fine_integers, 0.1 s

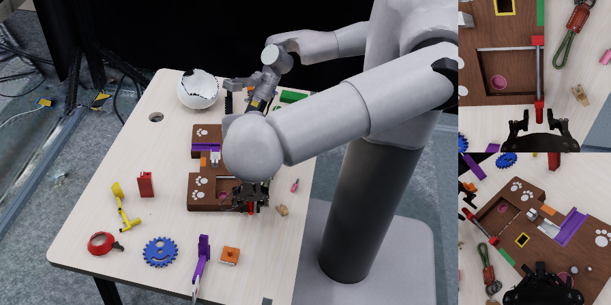R 362 -71 43, 26 65 -71, 81 -55 -20, 0. L 285 154 47, 1 0 -100, -97 -24 0, 34. Camera 167 853 984, 17 -67 -72, -97 -24 0
36183,-7076,4276,-22592,-10871,-7666,0,28539,15365,4666,-24694,19411,-108,3383

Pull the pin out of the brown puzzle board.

35925,-7260,3963,-22696,-10844,-7531,0,28487,15356,4458,-24791,19360,-42,0
